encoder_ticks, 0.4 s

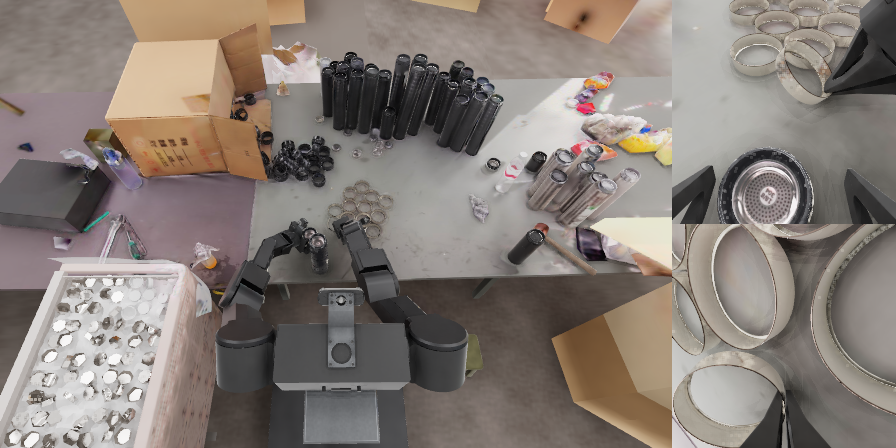R joints -44 -14 3 -28 -66 -38 20, 605 -10 17, 47 29 -83, -73 -40 -55, 2. L joints 37 -15 -35 40 17 -37 -4, 577 105 40, 56 -65 -51, -76 -65 0, 85. Camera -153 15 1311, 52 -1 -85, -1 -100 0
1544,1894,2080,1727,1299,1614,2277,2,2465,1873,1649,2498,2237,1632,2005,85

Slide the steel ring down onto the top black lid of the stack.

1700,1927,2184,1325,1338,1512,2353,0,2425,1826,1704,2672,2318,1642,1855,86
